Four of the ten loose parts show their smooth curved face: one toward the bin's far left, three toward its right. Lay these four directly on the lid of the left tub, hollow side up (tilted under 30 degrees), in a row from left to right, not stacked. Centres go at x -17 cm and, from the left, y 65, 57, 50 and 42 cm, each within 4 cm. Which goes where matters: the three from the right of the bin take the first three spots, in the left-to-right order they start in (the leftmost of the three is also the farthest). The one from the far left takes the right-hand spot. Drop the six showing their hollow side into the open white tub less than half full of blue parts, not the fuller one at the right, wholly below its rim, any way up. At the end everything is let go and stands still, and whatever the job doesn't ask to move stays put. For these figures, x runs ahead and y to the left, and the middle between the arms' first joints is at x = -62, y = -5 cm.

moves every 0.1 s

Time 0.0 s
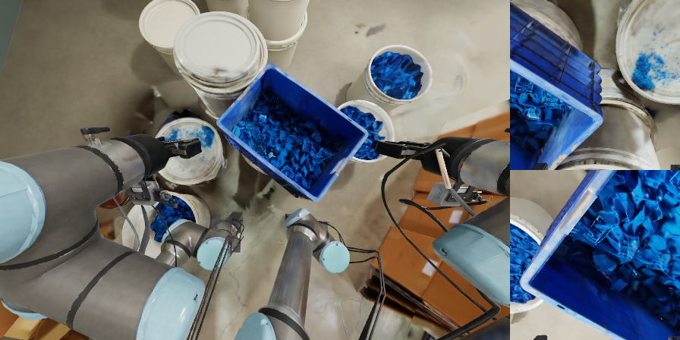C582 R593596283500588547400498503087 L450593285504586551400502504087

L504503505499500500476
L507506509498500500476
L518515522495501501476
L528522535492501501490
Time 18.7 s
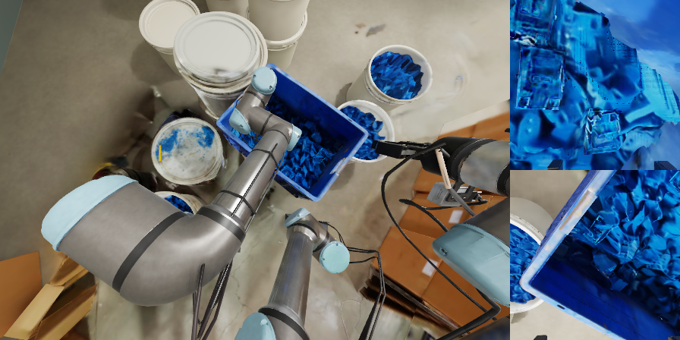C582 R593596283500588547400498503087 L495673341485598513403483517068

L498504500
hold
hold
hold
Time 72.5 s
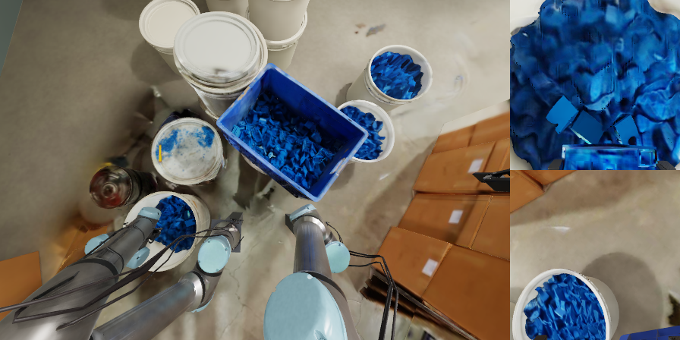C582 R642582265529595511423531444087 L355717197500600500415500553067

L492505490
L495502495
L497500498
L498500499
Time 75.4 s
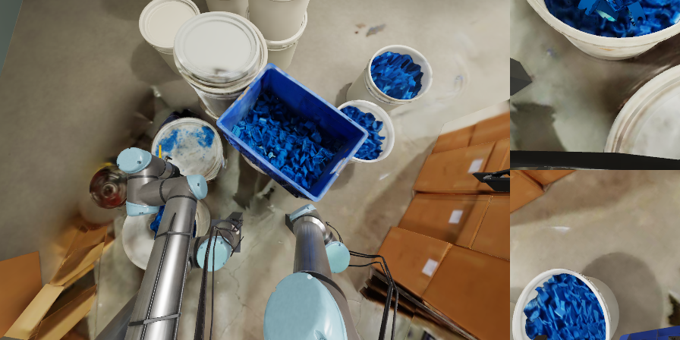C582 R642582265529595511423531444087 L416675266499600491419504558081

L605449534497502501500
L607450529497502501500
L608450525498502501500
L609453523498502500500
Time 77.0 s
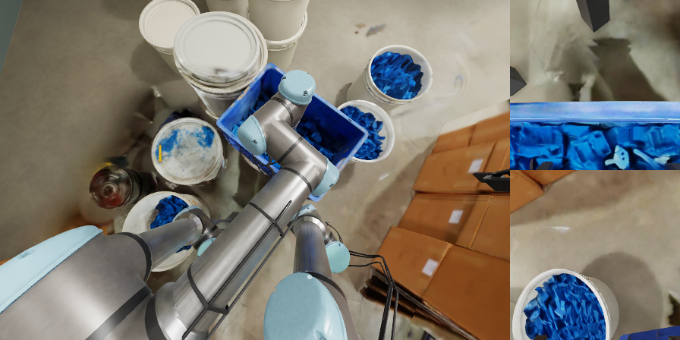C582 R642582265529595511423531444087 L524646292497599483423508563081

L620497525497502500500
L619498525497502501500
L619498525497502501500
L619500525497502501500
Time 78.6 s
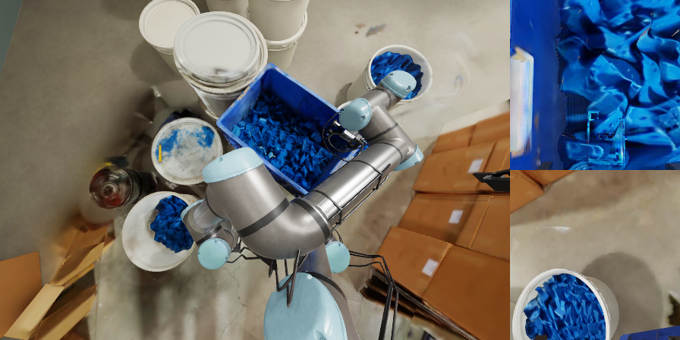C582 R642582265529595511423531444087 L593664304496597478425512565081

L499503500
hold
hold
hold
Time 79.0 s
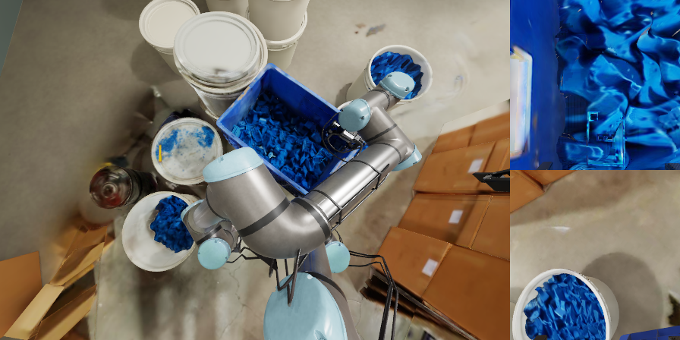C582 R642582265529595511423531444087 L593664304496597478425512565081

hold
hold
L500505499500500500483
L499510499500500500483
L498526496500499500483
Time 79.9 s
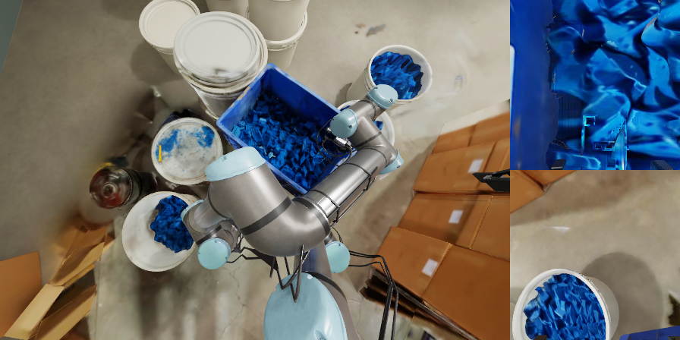C582 R642582265529595511423531444087 L592676302496597478424512564064

L499543490
L499529493
L500518495
L500510497
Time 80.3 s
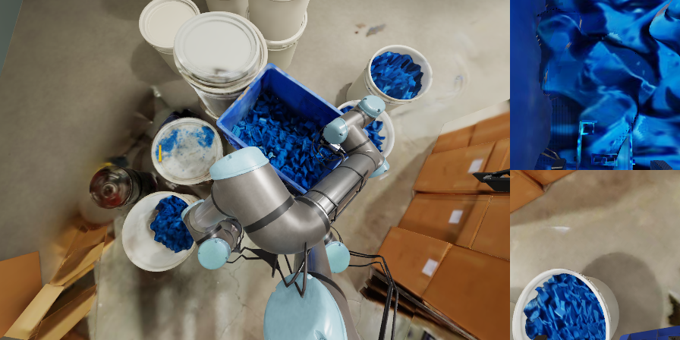C582 R642582265529595511423531444087 L591684301496597478424512564064

L501505498
L501502499
hold
hold
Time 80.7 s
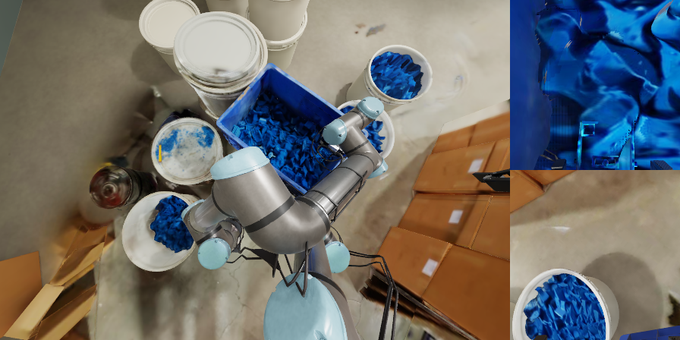C582 R642582265529595511423531444087 L591685300496597478424512564064

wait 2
L500500500
L500501500
L500502499
L500503499
L500504499
L499505499
L499505499
L499504499
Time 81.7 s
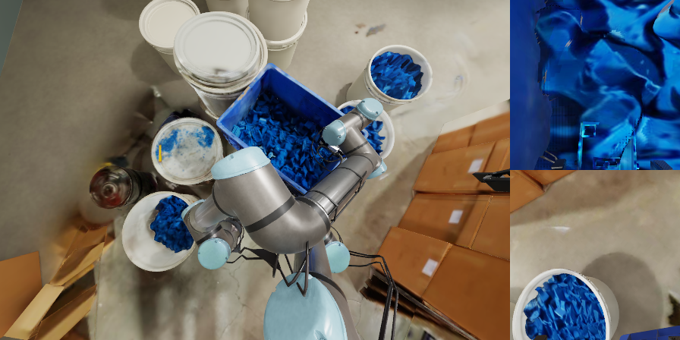C582 R642582265529595511423531444087 L591686300496597478424512564064

L500504499
L500504499
L500504499
L500505499
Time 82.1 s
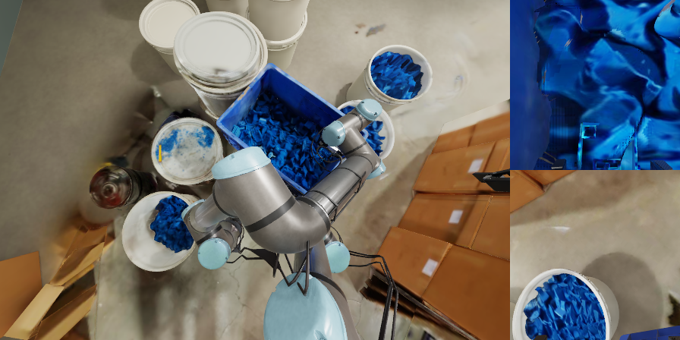C582 R642582265529595511423531444087 L591687300496597478424512564064

L500505499
L500505499
L499504499
L499504499
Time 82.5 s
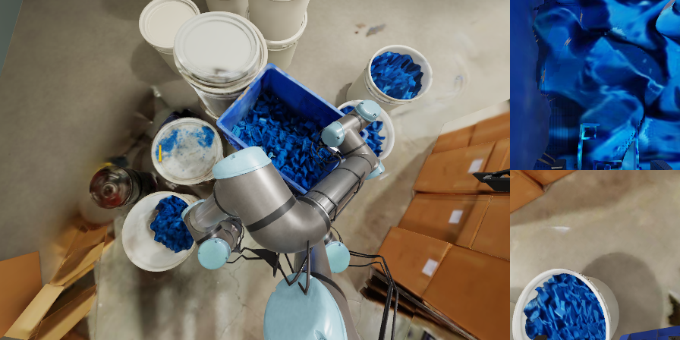C582 R642582265529595511423531444087 L591688299496597478424512564064

L499504499
L500504499
L500504499
L500504499
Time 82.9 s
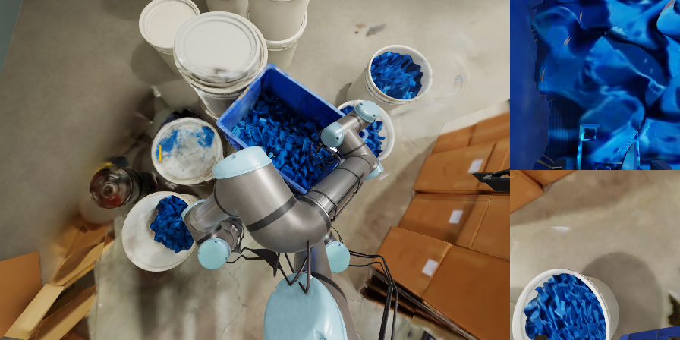C582 R642582265529595511423531444087 L591689299496597478424512564064

L500505499
L500505499
L499505499
L499504499
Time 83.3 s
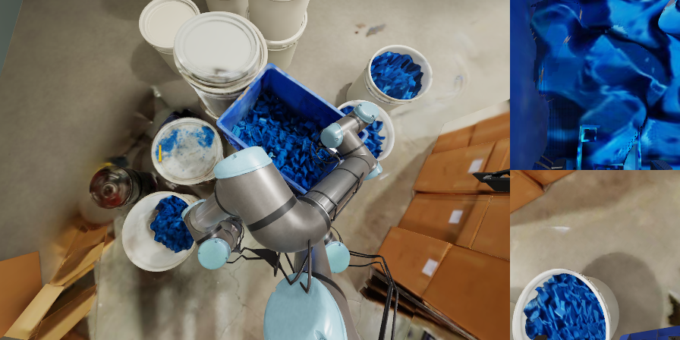C582 R642582265529595511423531444087 L591690299496597478424512564064

L499503499
L500502499
hold
hold
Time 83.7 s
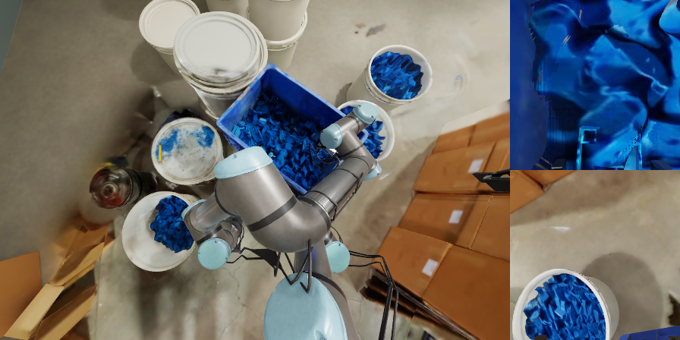C582 R642582265529595511423531444087 L591691299496597478424512564064

L500500500500500500471
L500500500500500500471
L500499500500500500471
hold
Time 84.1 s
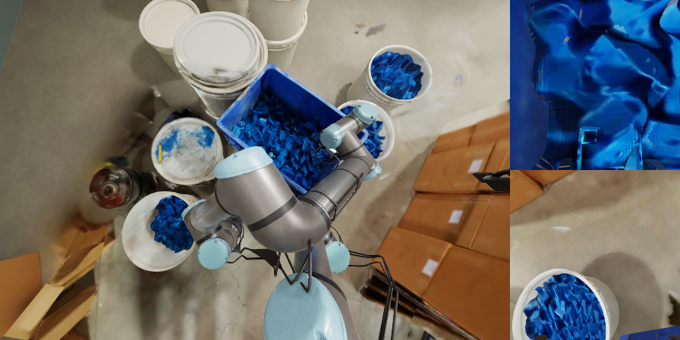C582 R642582265529595511423531444087 L591691299496597478424512564051

L500499501500500500480
L500497501500500500488
L500495501500500500488
L500493501500500500488
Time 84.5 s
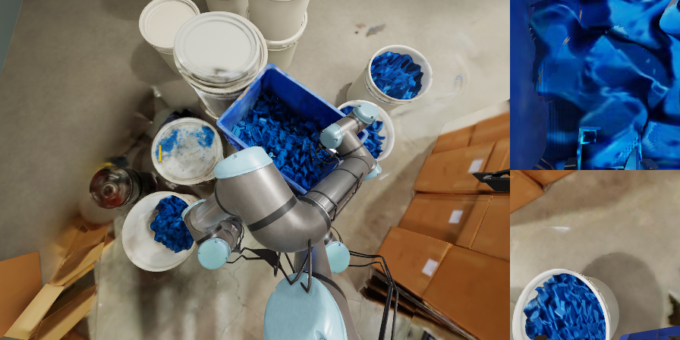C582 R642582265529595511423531444087 L591691299496597477424512564047

L500493502
L500494502
L501495502
L500496502
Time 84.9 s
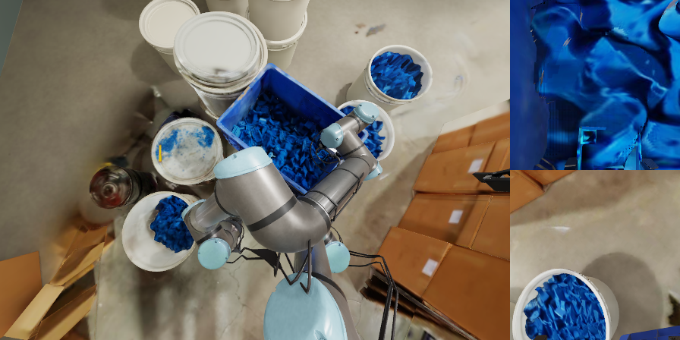C582 R642582265529595511423531444087 L591690299496597477424512564047

L500496502
L500497501
L500497501
hold
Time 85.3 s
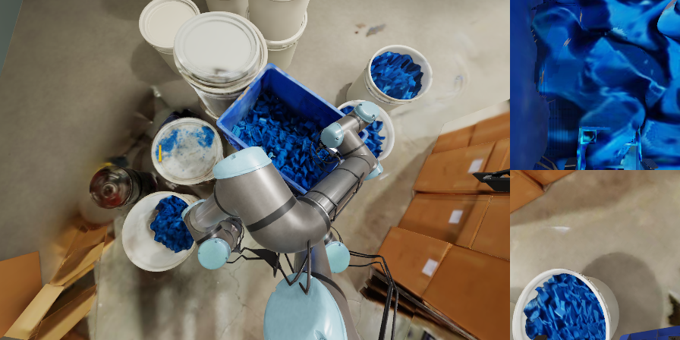C582 R642582265529595511423531444087 L591689299496597478424512564047

hold
hold
hold
hold
R500500500500500500474 L500494501
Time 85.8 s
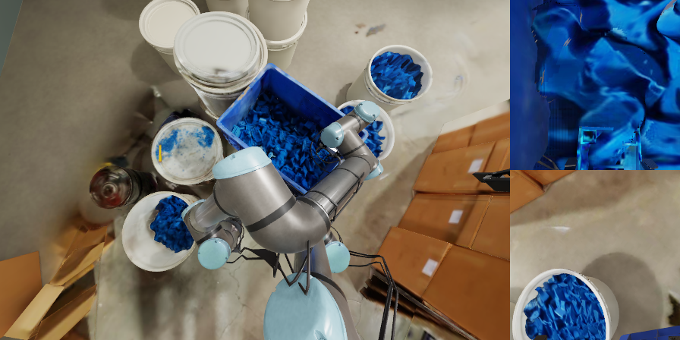C582 R642582265529595511423531444087 L591689299496597478424512564047

R500499500500500500474 L501487502
R500499500500500500474 L501465505
L502445509
R500499500500500500489 L500422512
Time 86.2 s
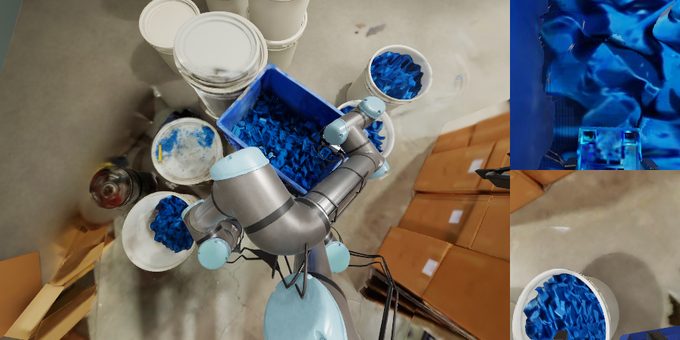C582 R642582265529595511423531444061 L592682300496597477424512564047

R500499500 L499404515
R500499500 L481398512
L464397509501500500490
R500499500 L437415500502499500490
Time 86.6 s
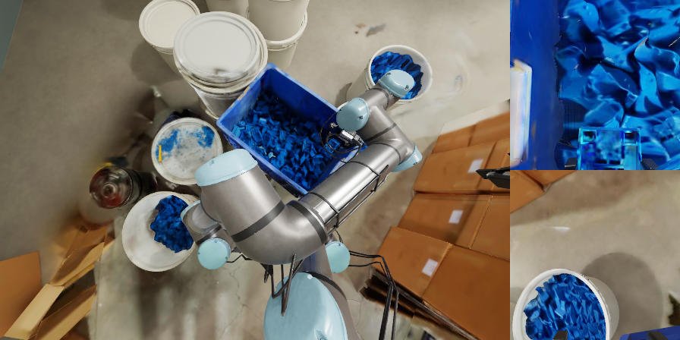C582 R642582265529595511423531444061 L590662303496597478424512564047

L416434493
R500499500 L399458485503498500490
L388478479
R500499500 L383491476502498500490
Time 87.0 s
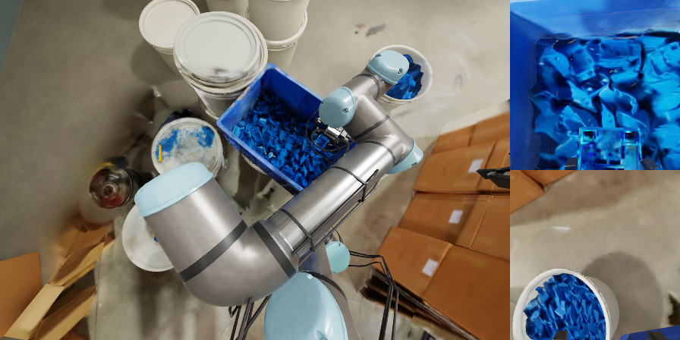C582 R642582265529595511423531444061 L566646301497598480423510563047

L381499475502498500490
R500499500 L380503474502498500490
L379505473503498500490
R500499500 L379506473503498500490
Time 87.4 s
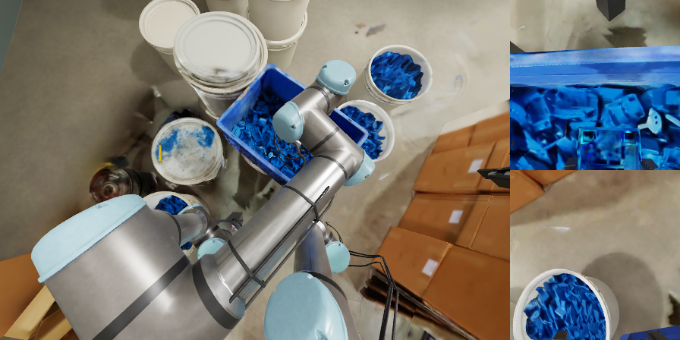C582 R642581265529595511423531444061 L537645295497598482422509562047

L379506473503498500490
R500499500 L379507473
L379507473502499500490
R500499500 L380510472502499500490
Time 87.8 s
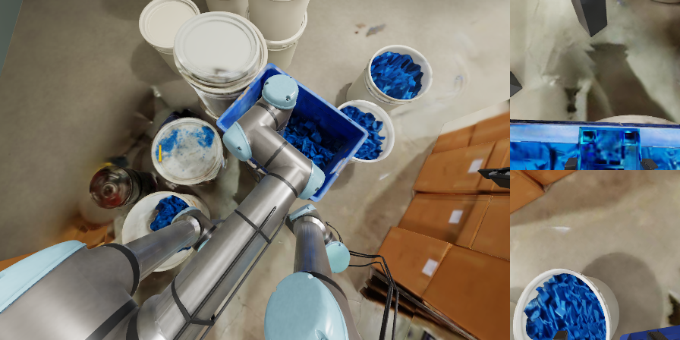C582 R642581265529595511423531444061 L508646289498599484421508561047

L380513472502499500490
R500499500 L381518472503498500490
L382523473503498500490
R500499500 L383529473503498500490
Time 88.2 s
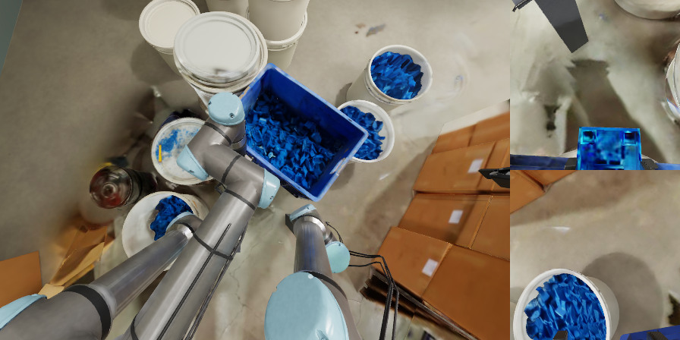C582 R642581265529595511423531444061 L480650283498599486420507560047

L384534473
R497506504500499501500 L386539473502498500490
R493514507 L387543473
R484526518500496504500 L388547473502498500490
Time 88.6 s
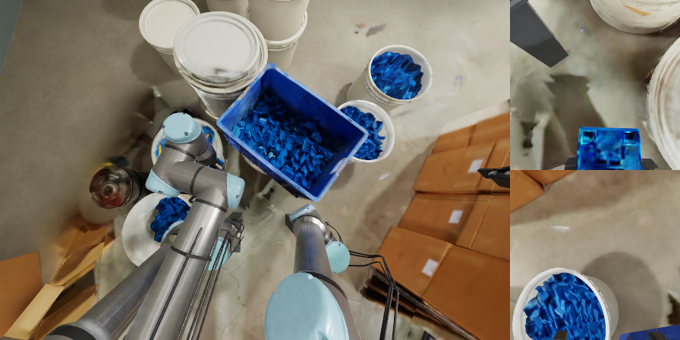C582 R641581265529595511423530444061 L455657277498599488420506559047

R476536528499494506500 L389549473
R465549540499491509500 L391551469502498500490
R456558550499489511500 L393552465
R450566557499487513500 L396553457502498500490
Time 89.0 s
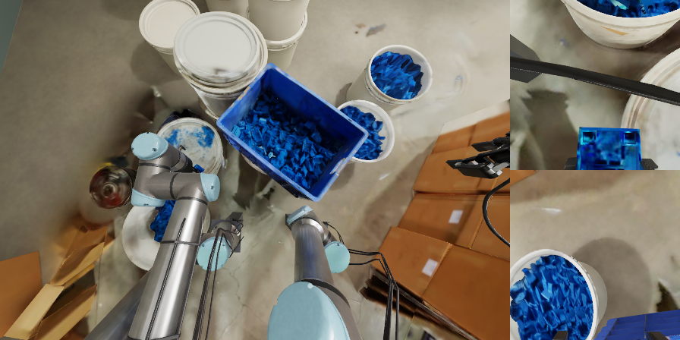C582 R635590273523596512425526439061 L429668271499599490419505558047

R445570561499486513500 L399553450503498500490
R443573563499486514500 L405553441503498500490
R442574563498486514500 L410553433503498500490
R441574564498486514500 L418553424503498500490
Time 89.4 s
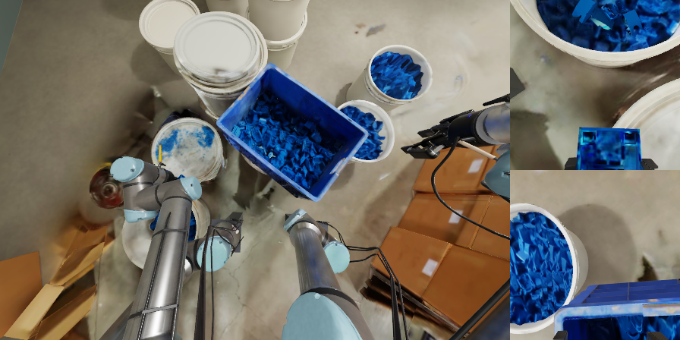C582 R623607287511598514430517431061 L405681260499600492418504557047

R441574564498485514500 L423553418503498500490
R442575563499485514500 L428552412503498500490
R442576562499486514500 L432552409503498500490
R444580560499486513500 L434551407503498500490
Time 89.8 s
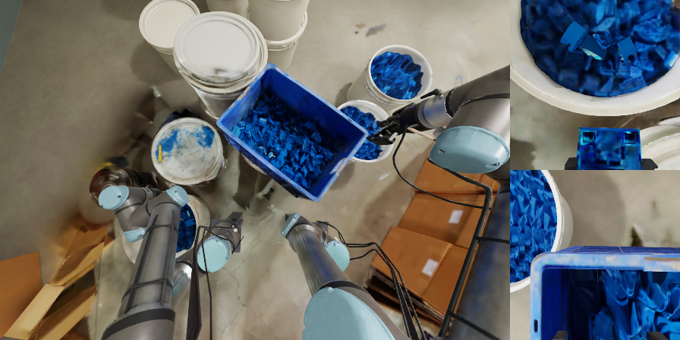C582 R607626305496599513438508422061 L384695238499600495417502556047

R445583557499487513500 L435551406503498500490
R451590550499489511500 L436551406503497499490
R457595542499491509500 L437551406503497499490
R466593530499494506500 L440548412503497499490
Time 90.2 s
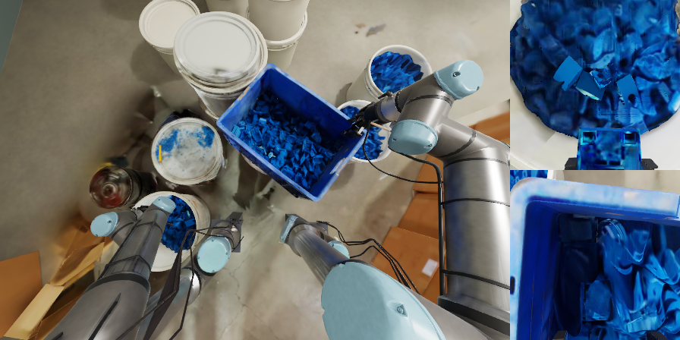C582 R596647317486598511446502416061 L368707216499600498416501554047

R475590520499496504500 L444545419503498500490
R483573512 L455536435
R488557507 L466529449
R492538503 L478519467
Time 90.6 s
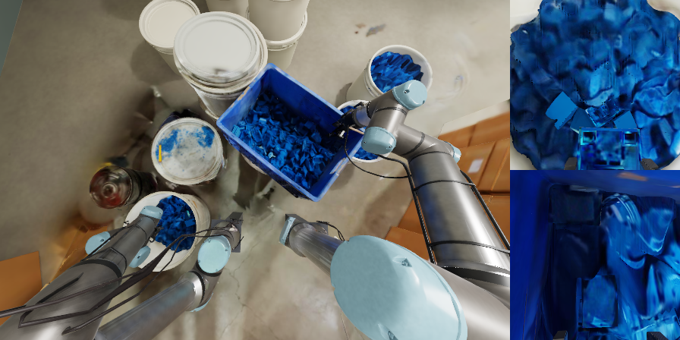C582 R591665321483598510448500415061 L356716199499600500415500553047

R495523501 L487512480
R497513500 L494507490
R498507500 L497504495
R499504500 L499502498
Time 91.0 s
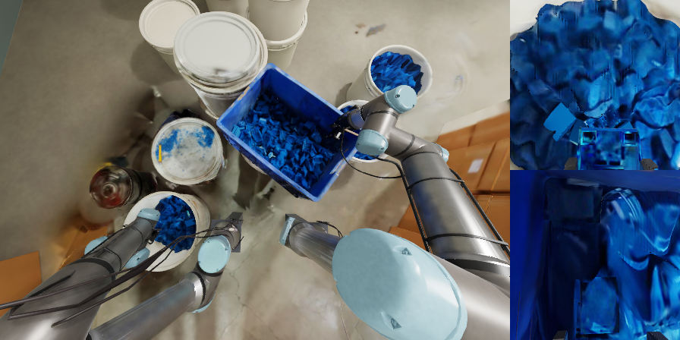C582 R590669322483598510448500415061 L354718196499600500415499553047

R499502500
hold
hold
hold
hold
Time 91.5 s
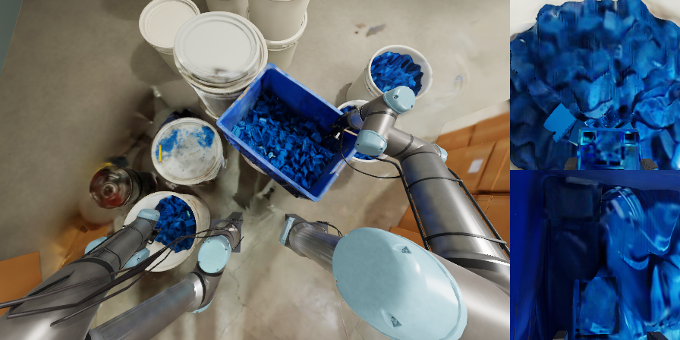C582 R590670322483598510448500415061 L354718195499600500415499553047

R500504500 L501499501500500500514
R500510501 L501499501500500500514
R499527503 L501499500500500500514
R498542504500499500500 L501499500500500500514
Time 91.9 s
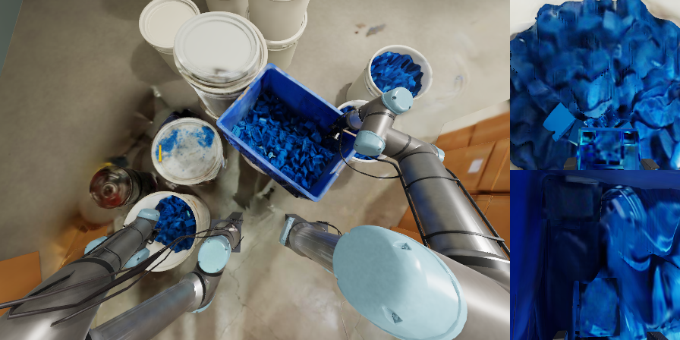C582 R590672322483598510448499414061 L354718196499600500415499553054

R495554505 L502495502500500499512
R493562506 L503490505
R493555505 L507476512
R493546504 L509463518
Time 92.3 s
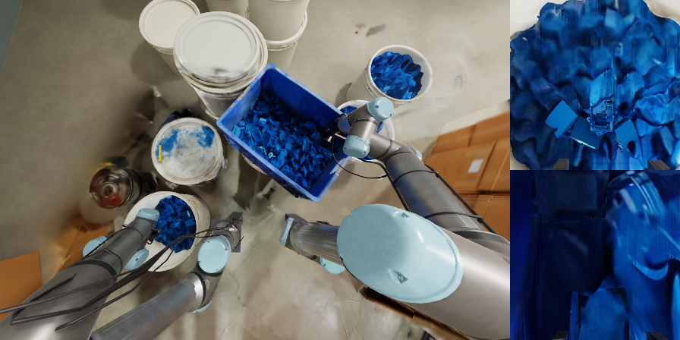C582 R589686323483598510449499414061 L355715197500600500415500553060

R495531503 L512452524
R497519502 L514445527
R499510501 L513451524
R500505500 L511459520
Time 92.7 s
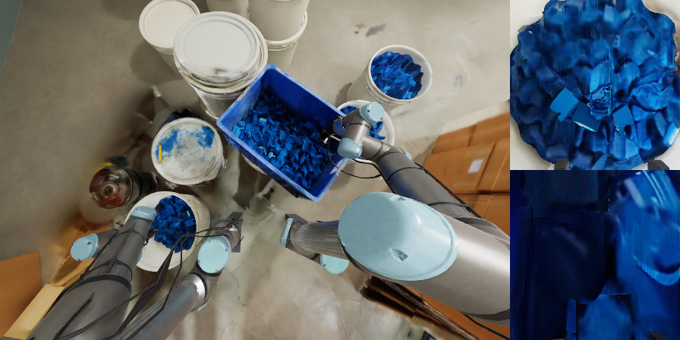C582 R588692324483598510449499414061 L358703203500600500415500553060

R500502500 L507472513
L503483508
L501491504
L500495502
